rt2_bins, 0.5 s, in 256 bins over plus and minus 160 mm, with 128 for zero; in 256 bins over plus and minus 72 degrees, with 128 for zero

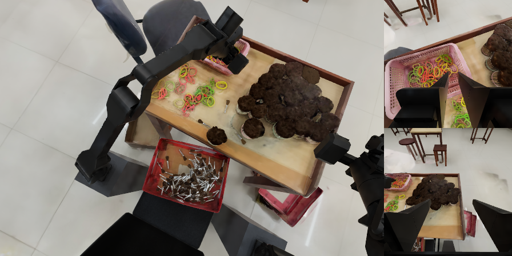R 349 -307 439, 76 -1 -65, 0 -100 1, 86. L 574 78 259, 57 -24 -79, -39 -92 0, 17. Camera 106 10 921, 22 9 -97, 44 -90 1

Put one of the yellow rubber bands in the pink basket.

0 128 128 128 128 128 128 0 79 123 100 145 145 74 202
